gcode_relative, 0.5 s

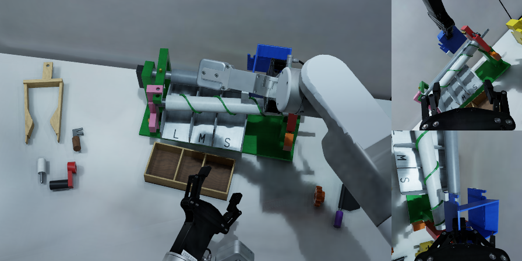R 672 -53 215, 57 20 -80, 82 -1 58, 3. L 486 5 171, 96 -29 -1, -23 -73 -64, 69. Camera 103 -15 1043, 48 8 -87, 15 -99 0

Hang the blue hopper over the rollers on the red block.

T1 G91 G1 X0.7 Y-0.8 Z-0.7 A0.0 B0.0 C0.0 S0.0
T2 G91 G1 X0.0 Y0.0 Z0.0 A0.0 B0.0 C0.0 S69.3
